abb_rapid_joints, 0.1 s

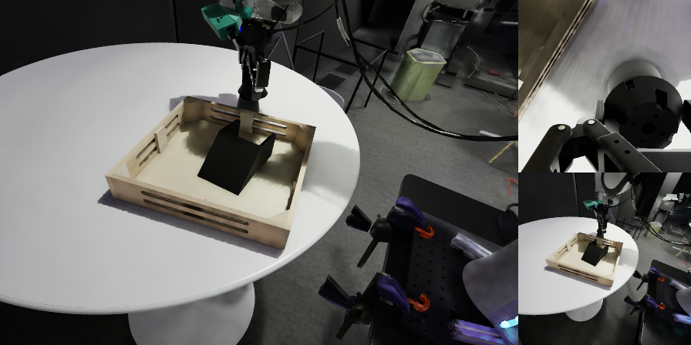R joints -47 31 40 -102 -24 123 134, 632 -144 52, 0 -1 -100, 74 -67 1, 73. Camera 352 425 375, 27 -68 -68, -88 -46 10
MoveAbsJ [-47.3,31.0,39.7,-101.7,-23.7,123.2,133.8], vmax, fine, tool0;
g_MoveTo 72.7;

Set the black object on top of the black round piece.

MoveAbsJ [-45.9,32.2,39.0,-100.5,-23.4,123.2,135.8], vmax, fine, tool0;
g_MoveTo 32.3;
